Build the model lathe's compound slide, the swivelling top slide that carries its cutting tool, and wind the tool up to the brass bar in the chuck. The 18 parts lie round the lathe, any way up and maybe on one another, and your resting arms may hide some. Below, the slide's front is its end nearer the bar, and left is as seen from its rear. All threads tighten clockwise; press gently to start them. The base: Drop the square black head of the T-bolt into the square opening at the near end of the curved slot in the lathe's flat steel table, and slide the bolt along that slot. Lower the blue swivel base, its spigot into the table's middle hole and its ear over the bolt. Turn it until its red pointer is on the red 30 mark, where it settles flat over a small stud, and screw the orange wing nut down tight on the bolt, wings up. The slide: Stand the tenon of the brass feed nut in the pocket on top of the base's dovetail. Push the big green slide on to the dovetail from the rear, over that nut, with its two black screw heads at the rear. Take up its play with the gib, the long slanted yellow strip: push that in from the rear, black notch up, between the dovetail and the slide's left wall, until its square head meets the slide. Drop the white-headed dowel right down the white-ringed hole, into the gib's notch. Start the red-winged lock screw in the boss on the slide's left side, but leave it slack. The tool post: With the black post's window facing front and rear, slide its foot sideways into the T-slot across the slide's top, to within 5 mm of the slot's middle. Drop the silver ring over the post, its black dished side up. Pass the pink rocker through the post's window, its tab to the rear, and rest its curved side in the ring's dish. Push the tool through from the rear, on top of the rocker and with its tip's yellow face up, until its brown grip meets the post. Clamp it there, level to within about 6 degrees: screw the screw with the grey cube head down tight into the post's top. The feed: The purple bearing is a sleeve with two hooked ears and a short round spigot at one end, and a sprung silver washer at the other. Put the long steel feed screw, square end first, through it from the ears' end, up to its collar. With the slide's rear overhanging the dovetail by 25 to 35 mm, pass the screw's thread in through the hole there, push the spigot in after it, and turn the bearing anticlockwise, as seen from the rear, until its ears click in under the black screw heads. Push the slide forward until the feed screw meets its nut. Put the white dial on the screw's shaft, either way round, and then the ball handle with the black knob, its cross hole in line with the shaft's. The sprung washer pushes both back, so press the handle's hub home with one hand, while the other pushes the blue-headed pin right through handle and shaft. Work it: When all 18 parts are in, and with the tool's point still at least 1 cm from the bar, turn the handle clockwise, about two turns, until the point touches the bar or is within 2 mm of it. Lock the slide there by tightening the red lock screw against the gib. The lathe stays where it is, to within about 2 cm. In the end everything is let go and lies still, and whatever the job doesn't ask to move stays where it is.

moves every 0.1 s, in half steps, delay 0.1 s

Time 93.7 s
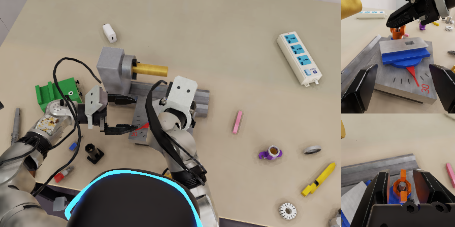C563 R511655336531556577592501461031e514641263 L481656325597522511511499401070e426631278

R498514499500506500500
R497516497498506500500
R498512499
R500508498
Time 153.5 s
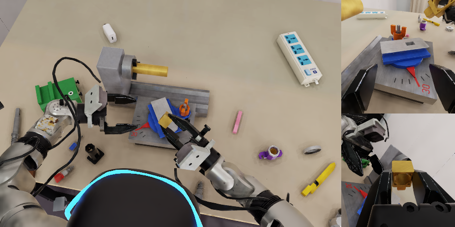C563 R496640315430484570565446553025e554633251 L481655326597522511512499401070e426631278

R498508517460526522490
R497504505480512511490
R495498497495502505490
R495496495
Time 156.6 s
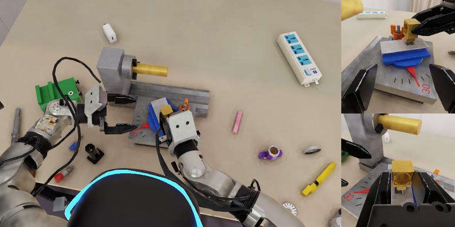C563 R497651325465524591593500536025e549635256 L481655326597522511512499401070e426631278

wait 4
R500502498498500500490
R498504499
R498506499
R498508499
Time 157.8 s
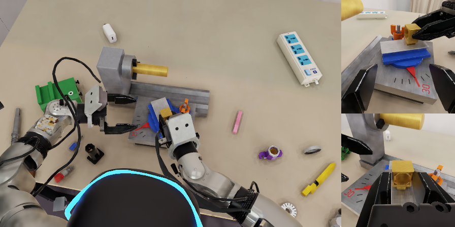C563 R496653325464524590593501537025e549636255 L481655326597522511512499401070e426631278

R500506500
R502506500
R502506500
R500506500
R500506500
R500506500
R500506500
R500506500
R502506500
R502506500
R500506500
R500498502
R499492504
R499494504
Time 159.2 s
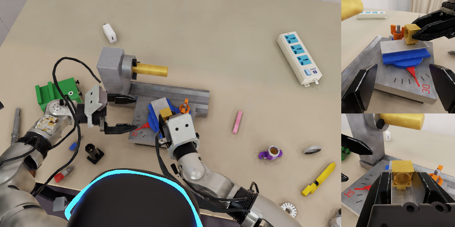C563 R496653325464524590593500537025e549636255 L481655326597522511512499401070e426631278

R503494503
R505494503
R507494502
R506496501
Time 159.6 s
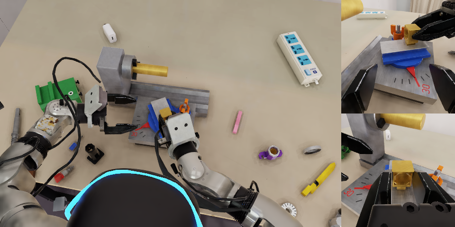C563 R496653325464525590593499537025e549636255 L481655326597522511512499401070e426631278

R506496499
R504496499
R503496497
R501498498
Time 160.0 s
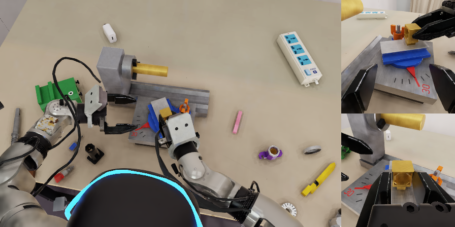C563 R496653325464524590593499537025e549636255 L481655326597522511512499401070e426631278

R499498496
R498502499
R496502499
R496502501
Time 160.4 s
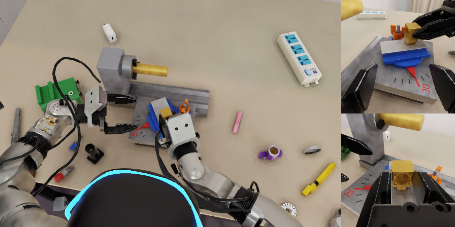C563 R496653325465524590593499537025e549636255 L481655326597522511512499401070e426631278

R499502502
R499502504
R501502504
R502500501
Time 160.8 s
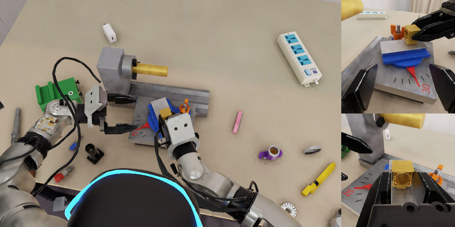C563 R496654325465525590593500536025e549636255 L481655326597522511512499401070e426631278

R504500499
R502502500
hold
hold
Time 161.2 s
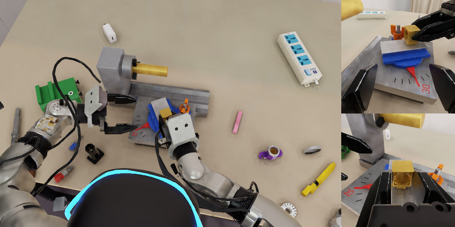C563 R496654325465525590593500537025e549636255 L481655326597522511512499401070e426631278

hold
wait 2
R500508500
R500514500
R500514500502502500490
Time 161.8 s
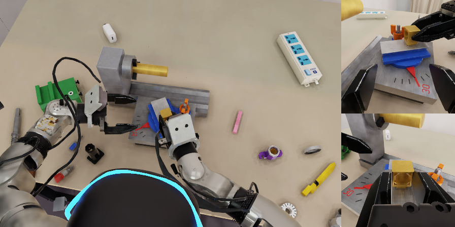C563 R496655325465524590593501536025e548637255 L481655326597522511512499401070e426631278

R500508500
hold
hold
hold
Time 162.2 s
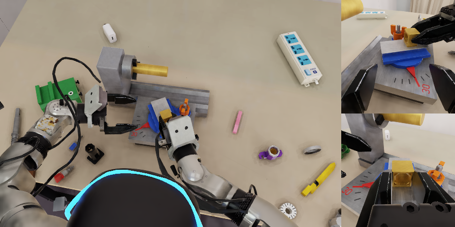C563 R496655325465523591593500536025e548637255 L481655326597522511512499401070e425631277

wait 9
R500504500498500499514 L471502507495474503496
R500504500498500499510 L442504516489450507500
R510498475498498499508 L420498519485432508500
R521488450 L426490524485428506500
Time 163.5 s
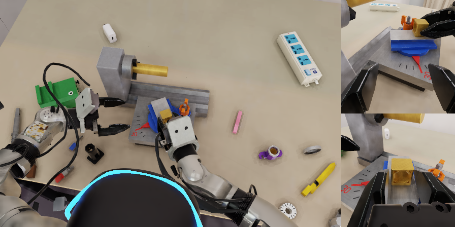C563 R497656325465524591593499536034e549637254 L473657327592528528530496405067e420628273

R554490450500480502536 L420490525485426506500
R579494469501466504536 L420492525487426505500
R605498491501452506524 L416494526487424505500
R614498504502444508506 L413494525485424506500
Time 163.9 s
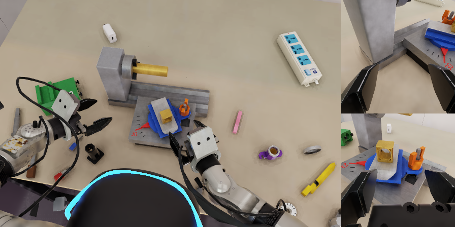C563 R508657317454526585588498548067e558632246 L457658331569537562569492428067e413620264

R611500510503450505500 L409496526485422508500
R601498511503460505500 L407498524485422508500
R564490511505478503500 L406502520483422508500
R537488508503494503500 L403504517482422510500
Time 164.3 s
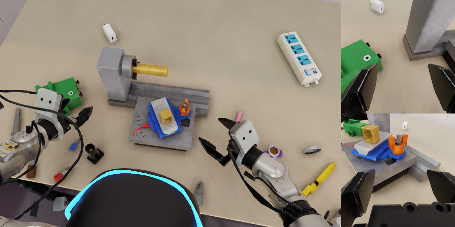C563 R524659317431526567570501572070e560628245 L441658336532546583594492468067e411614261

R515486505 L401506515482422510500e500518502
R508486506 L401506515482422510500e504534507
R508486506 L409502514484430510500
R508488506 L413500513484436512500
